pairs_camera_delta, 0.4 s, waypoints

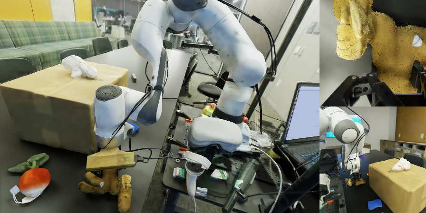R -187 253 581, -15 86 50, -96 -1 -27, 50. Camera 566, 15 -86 -49

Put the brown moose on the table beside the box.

position x=-6 y=+13 z=+3 rotation rx=-0.3 ry=+0.2 rz=+1.2 grip=-40
